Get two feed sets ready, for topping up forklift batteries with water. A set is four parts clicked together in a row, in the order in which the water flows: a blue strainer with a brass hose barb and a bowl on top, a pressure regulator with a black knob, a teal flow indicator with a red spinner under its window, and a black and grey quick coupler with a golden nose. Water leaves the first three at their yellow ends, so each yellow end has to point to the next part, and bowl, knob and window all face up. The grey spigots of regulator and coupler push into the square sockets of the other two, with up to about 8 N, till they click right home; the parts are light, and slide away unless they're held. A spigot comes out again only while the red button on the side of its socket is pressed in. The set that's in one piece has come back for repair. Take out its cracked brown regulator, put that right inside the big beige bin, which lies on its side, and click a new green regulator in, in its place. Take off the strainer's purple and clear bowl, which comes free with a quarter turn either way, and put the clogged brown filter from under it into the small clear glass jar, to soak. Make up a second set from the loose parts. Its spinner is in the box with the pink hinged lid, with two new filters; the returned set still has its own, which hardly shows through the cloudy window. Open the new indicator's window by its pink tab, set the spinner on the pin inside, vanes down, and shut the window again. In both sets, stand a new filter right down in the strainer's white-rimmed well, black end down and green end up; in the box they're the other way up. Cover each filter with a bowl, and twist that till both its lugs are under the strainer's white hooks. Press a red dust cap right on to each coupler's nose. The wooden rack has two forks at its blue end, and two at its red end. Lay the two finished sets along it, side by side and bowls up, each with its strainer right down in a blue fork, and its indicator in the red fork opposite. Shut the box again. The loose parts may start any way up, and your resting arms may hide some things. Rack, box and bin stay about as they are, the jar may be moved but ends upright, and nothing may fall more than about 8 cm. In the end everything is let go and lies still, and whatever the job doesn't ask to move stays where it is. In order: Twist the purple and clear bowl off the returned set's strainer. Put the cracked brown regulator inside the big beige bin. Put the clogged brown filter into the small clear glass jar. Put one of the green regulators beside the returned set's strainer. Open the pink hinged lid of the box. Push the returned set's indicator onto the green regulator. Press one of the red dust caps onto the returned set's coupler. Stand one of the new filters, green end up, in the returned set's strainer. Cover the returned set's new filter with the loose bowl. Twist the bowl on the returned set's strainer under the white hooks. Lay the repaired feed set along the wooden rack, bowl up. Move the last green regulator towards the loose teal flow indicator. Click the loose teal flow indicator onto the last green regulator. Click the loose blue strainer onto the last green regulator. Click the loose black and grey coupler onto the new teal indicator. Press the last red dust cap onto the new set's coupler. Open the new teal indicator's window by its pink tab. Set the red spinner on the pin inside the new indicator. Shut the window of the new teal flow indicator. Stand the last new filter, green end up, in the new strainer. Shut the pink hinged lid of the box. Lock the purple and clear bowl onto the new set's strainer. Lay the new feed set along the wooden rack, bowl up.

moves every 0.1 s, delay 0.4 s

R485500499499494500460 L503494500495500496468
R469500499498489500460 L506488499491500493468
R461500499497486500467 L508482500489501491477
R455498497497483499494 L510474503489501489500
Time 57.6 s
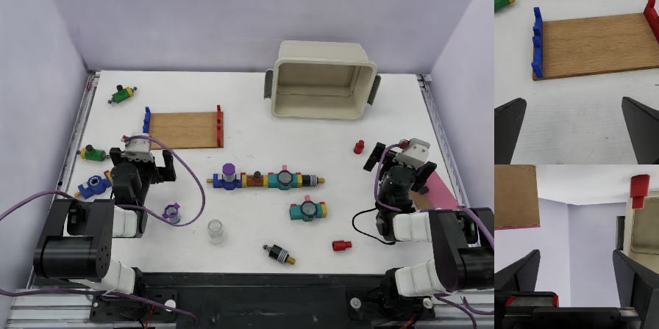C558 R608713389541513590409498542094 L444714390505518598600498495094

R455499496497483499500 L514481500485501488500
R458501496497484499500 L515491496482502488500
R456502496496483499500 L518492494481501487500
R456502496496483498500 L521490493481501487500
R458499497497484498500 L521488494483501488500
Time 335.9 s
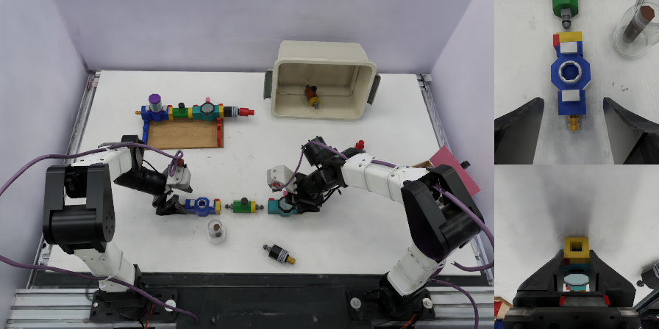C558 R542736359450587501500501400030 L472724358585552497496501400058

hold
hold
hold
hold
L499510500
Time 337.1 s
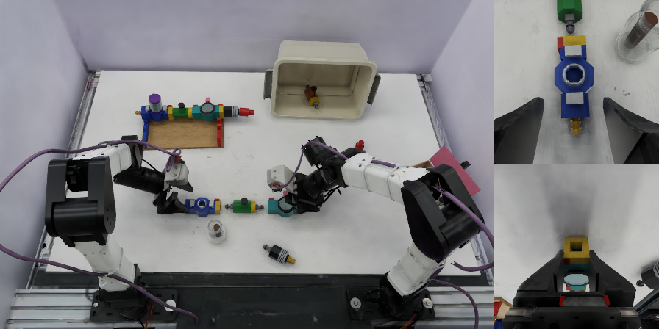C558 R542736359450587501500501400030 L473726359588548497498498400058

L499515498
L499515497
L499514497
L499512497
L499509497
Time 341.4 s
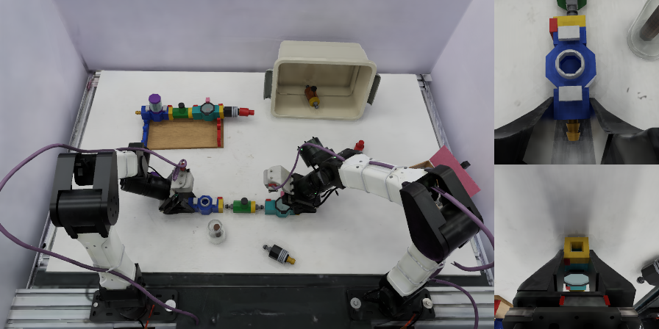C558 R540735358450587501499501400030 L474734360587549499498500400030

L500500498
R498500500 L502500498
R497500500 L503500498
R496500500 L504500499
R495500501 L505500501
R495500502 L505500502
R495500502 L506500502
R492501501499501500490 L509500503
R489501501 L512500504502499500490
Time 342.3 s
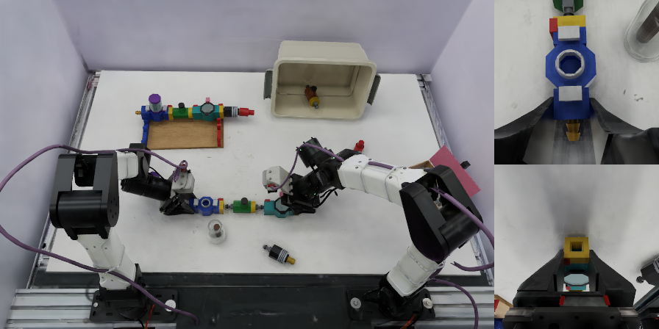C558 R539735358450587501499501400030 L475733359587549498498500400030

R486501501 L515499504
R485500502 L516499505
R484500503 L516499506
R481499503 L517500507
R477499502 L519500506
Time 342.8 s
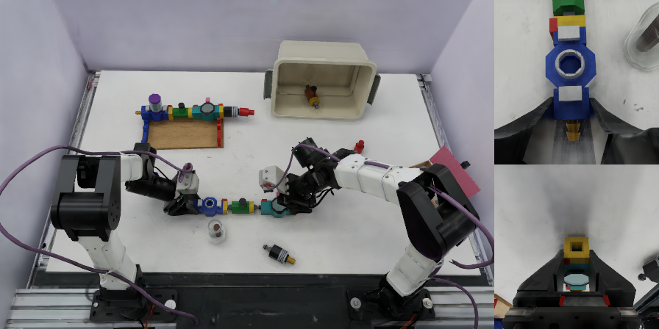C558 R537735357450587501499500400030 L478734358587549498497500400030

R477499502 L519500505
R477498502500500504490 L518499505502501498490
R476498502501499506490 L516500504503502497490
R475498501501498508490 L514500502502502497490
R474497501501497509490 L514500502502503497490
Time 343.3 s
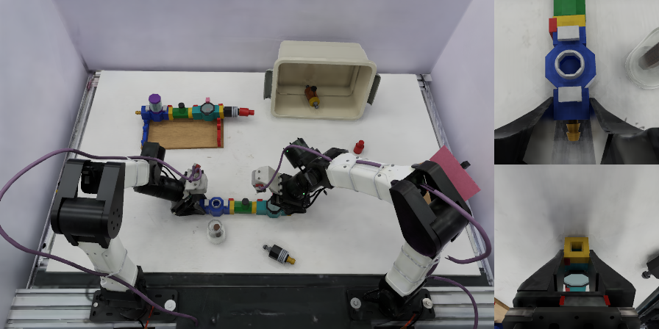C558 R534735358454589501497500400030 L482734359586551499500499400030

R480497501501497509490 L508500502502503497490
R484497501501497509490 L503500502502503497490
R488497501501497509490 L500500502502503497490
R490498500501497509490 L498500502501503497490
R493498500501497509490 L495500502500502497490
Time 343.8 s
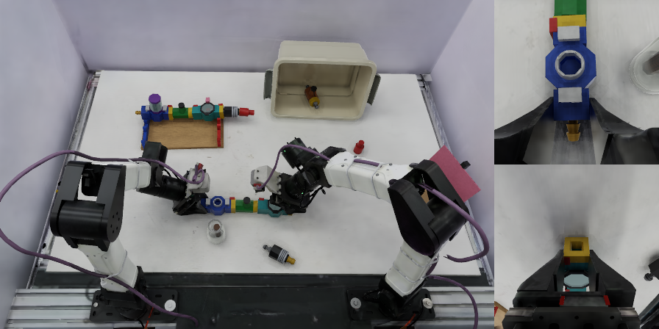C558 R535736358457590502495500400030 L483734359586552501501499400030

R496498500501497509490 L493500502500502497490
R498498500500497508490 L493500503500501496490
R500498499500497507490 L494500503499501496490
R504499499500497505490 L494500504499501497490
R505499499500498504490 L495500504
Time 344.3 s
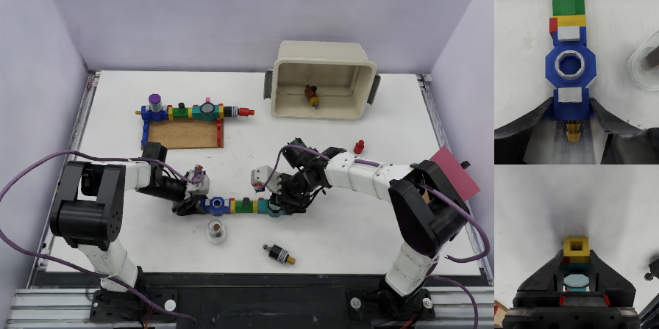C558 R535736358456590503495501400030 L482734359585552500499502400030

R505499499500498503490 L496501504
R505499498 L496502504
R506499498 L496503505
R506499499 L497503505
R506499499 L497503505
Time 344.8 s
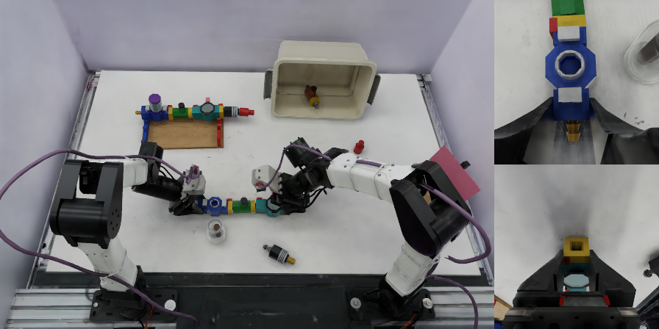C558 R534735358451587501498500400030 L481733358586550498497502400030

R506499499 L497503504
R505499498 L496503504
R504499498 L496503503
R504500498 L496504502
R504500498 L496504502
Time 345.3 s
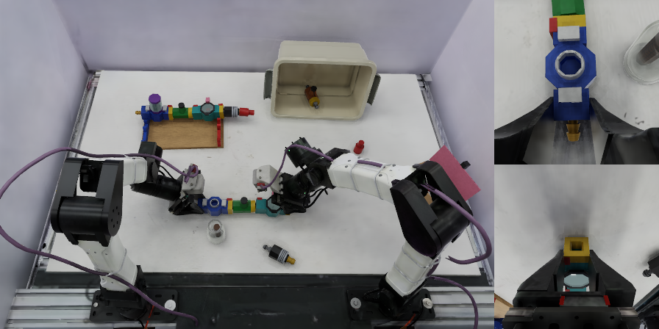C558 R534735358450587501499500400030 L481732359587548498497501400030

R504500498 L496503502
R504500498500501499527 L496503502
R504500498499501499527 L496503502
R504500499499501499525 L496503502
R501503499 L502499500
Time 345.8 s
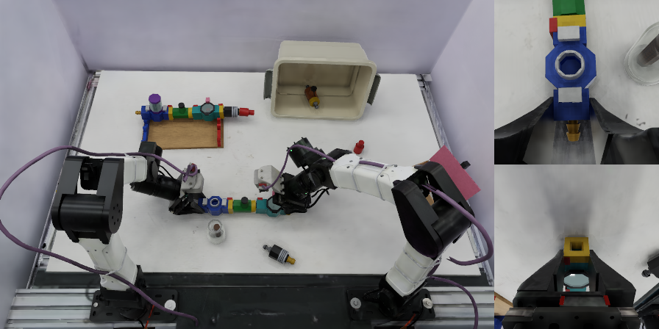C558 R534735358449586501499501400030 L481732359588547497496501400030

R497504498 L504499499
R496504499 L504499498
R497504500 L504499498
R496486499 L504499498
R496469499 L503499498
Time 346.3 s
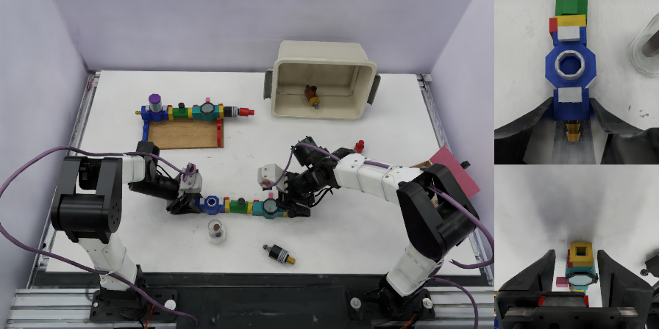C558 R536734358449586502498500400055 L479734360587550499498500400030

R494457489500504502500 L502499499
R492451480502509506500 L502499499
R491459464502514509500 L502499499
R491471456501518510500 L502499499
R493487464499518508500 L502499499
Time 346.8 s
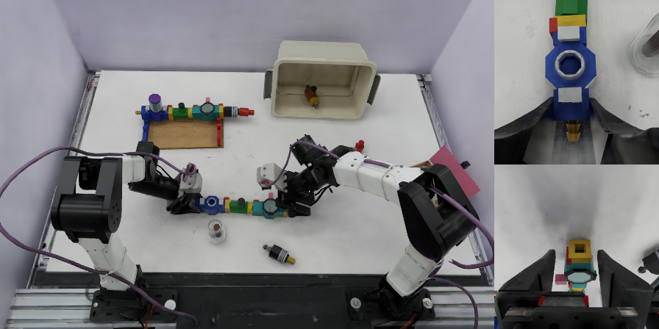C558 R536731358450587501498500400055 L479734360587550499498500400030

R489495470500520510500 L502499499
R486497473502523512500 L502499499
R486497479502520512500 L502499499
R484496482503520513500 L502499499
R483496489504520514500
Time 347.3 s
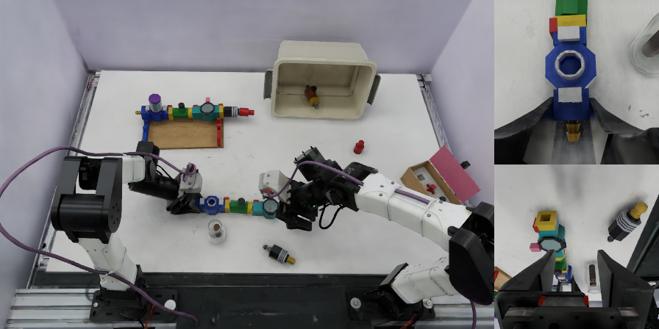C558 R533719343444582509487502401055 L479734360587550499498500400030

R485502488504520512500
R486501489503517511500
R486499498504515511500
R487499504504513510500
R489501505503511509500
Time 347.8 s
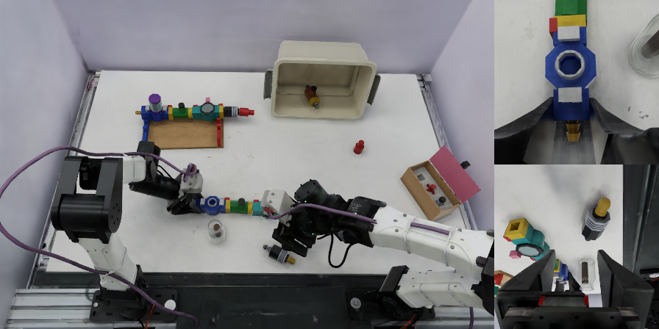C558 R531722330441578519470501405055 L479734359587550498498501400030

R489500505503509509500
R489499504503507509500
R489499503503506508500
R489499503503506508500
R489498503503505507500
